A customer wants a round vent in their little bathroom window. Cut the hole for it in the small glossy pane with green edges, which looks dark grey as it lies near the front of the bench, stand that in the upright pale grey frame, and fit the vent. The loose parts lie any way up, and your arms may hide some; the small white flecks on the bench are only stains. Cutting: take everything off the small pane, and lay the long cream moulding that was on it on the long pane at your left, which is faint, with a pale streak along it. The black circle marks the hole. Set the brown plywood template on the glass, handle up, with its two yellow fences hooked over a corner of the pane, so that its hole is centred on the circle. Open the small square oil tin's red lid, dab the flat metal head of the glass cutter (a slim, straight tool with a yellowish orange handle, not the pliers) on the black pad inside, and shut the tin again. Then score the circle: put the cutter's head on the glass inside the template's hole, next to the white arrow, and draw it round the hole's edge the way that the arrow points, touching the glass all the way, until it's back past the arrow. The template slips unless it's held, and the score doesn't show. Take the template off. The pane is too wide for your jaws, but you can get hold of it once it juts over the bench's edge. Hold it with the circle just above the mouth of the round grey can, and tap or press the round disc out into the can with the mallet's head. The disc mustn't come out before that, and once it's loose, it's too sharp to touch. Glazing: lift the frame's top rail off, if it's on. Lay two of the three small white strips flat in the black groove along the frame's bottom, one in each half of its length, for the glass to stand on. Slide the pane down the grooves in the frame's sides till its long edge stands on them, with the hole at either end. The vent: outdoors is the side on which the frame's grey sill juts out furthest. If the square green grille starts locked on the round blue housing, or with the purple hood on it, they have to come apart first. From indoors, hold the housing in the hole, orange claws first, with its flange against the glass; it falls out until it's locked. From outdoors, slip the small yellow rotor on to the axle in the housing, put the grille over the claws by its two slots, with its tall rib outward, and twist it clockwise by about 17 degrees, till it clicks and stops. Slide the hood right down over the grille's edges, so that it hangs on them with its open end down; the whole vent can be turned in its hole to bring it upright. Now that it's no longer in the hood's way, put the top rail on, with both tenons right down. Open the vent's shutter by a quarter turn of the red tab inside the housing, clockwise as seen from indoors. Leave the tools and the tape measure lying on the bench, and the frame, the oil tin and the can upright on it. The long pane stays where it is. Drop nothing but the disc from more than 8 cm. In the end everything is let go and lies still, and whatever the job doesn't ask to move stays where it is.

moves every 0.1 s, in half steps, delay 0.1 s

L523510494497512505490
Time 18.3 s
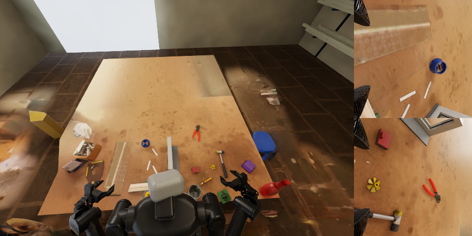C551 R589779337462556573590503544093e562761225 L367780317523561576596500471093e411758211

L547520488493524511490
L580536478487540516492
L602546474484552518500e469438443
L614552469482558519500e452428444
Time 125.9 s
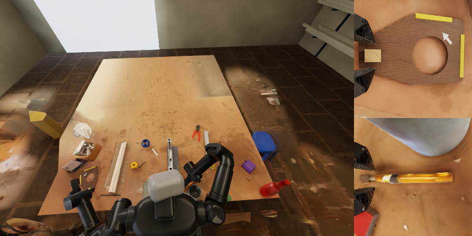C551 R542822335522597514444500583027e566690334 L310821310482589541592501539039e384758238

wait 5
L505478491
L509458482
R496484498 L525430477500506500500
R493468495 L542414476497512500500
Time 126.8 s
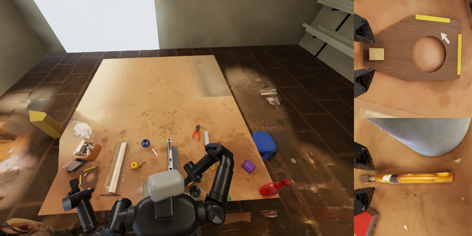C551 R542822334522596514444501583027e566688334 L313813307484589542593499538039e384756234

R486442496 L576446492496530501521
R483428495 L608486510493544501521
R483436501 L631512509492548496516
R487450503 L632512514492548496506
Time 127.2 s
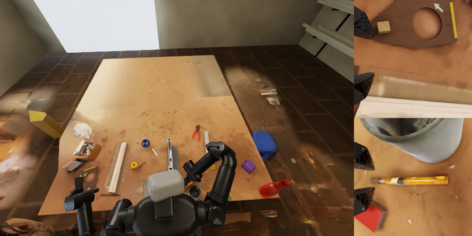C551 R540810333522597514444501583027e567682332 L333806309495591542599500511058e383751224

R494474502 L631512512490548498500
R497490503 L631510515492550496500
L631510515492550496500
L629510513492550496500
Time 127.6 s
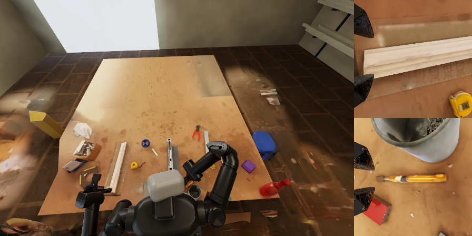C551 R539807333522597514444501583027e568678331 L359808312510593535597498477060e381747220

L631510515492550496500
L631510512492550496500
L632510514492550496500
L631508515492550496500
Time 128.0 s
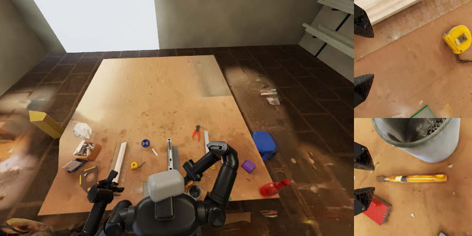C551 R539807333522597514444501583027e568678331 L386810315523594524583493445060e375744225

L630506518493550498500
L629506516493550498500
L629506516492550496500
L628506517492550496500e486512619
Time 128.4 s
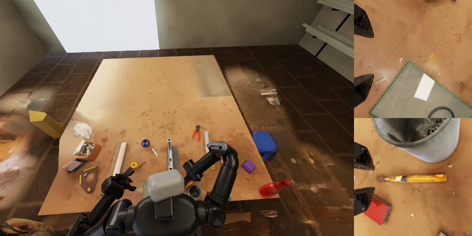C551 R539806333522597514444500583027e568678331 L413812319532594509558488420060e368743241

L599506515496540498500e500514598
L576506511496530498500
L563504511497526500500
L561502512497524500500
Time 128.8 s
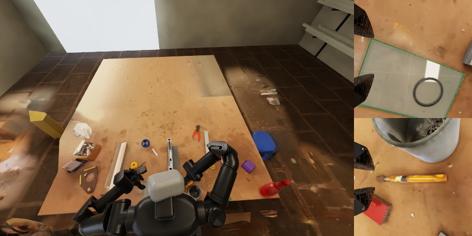C551 R539806333522597514444500583027e568678331 L430813321534594498537485408060e369745260

L590504512495534497500
L612506517495542497500
L595504516496536498500
L570504510497528500500
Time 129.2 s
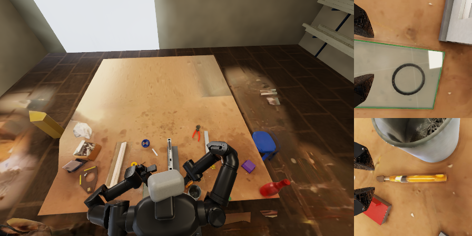C551 R539806333522597514444500583027e568678331 L448814323533593485513480403060e374747275

L535502508500514500500
L513500503e512510506
Le505508496
L503500497
